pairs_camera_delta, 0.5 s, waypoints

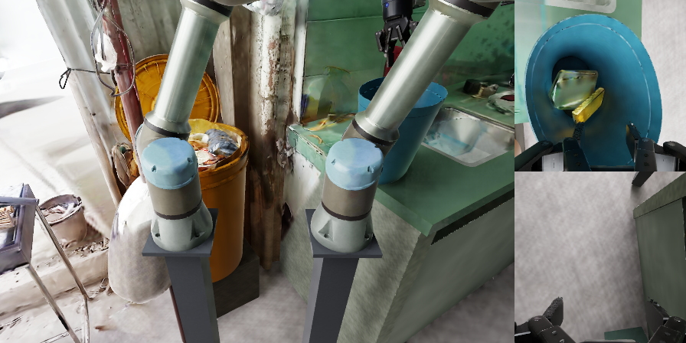R 857 -22 496, 9 81 58, -33 -53 78, 87. L 398 -309 867, 15 95 28, 44 19 -88, 49. Camera 576, 0 -83 -56

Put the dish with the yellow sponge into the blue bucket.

done
